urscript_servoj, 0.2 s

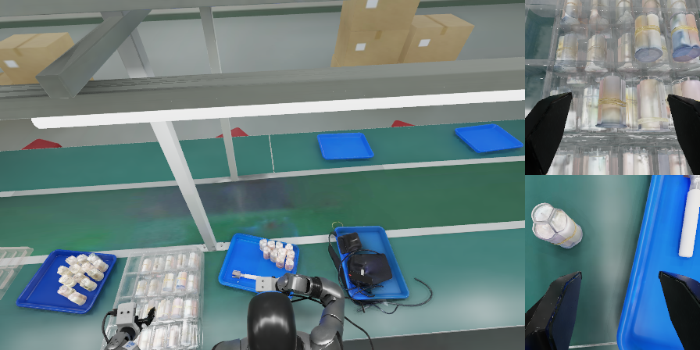R joints -64 -33 39 -33 52 89 20, 204 11 109, 3 49 -87, 100 -7 -1, 54. L joints 33 67 72 14 -31 45 -61, 161 456 178, 76 1 -64, 2 -100 2, 70. Camera -73 20 1116, 67 -2 -74, -6 -100 -3
servoj([-1.1093, -0.5684, 0.6828, -0.5845, 0.9019, 1.5504, 0.3545]) # right
rq_move(87) # right
servoj([0.5697, 1.1741, 1.2502, 0.2435, -0.5364, 0.7800, -1.0717]) # left
rq_move(36) # left

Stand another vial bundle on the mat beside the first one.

servoj([-1.0630, -0.6578, 0.5557, -0.4730, 1.0463, 1.5518, 0.1698]) # right
rq_move(86) # right
rq_move(35) # left
